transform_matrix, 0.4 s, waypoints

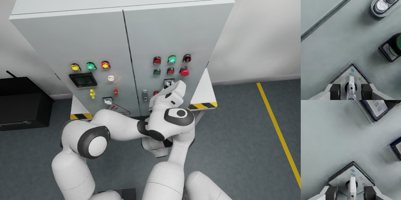R 494 -125 443, 91 -31 -28, 0 -66 75, 32. L 495 -67 167, 100 1 1, 0 -66 75, 26. Camera 68 -13 1174, 44 -2 -90, -9 -100 -2
right matrix: 0.418 0.004 0.908 0.494 0.681 -0.663 -0.311 -0.125 0.601 0.749 -0.280 0.443; gripper: 0.032
left matrix: -0.011 0.001 1.000 0.495 0.754 -0.657 0.009 -0.067 0.657 0.754 0.007 0.167; gripper: 0.026

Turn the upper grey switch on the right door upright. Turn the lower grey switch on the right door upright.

right matrix: 0.418 0.004 0.908 0.494 0.681 -0.663 -0.311 -0.125 0.601 0.748 -0.280 0.443
left matrix: 0.003 0.001 1.000 0.496 0.746 -0.666 -0.001 -0.067 0.666 0.746 -0.003 0.167; gripper: 0.032
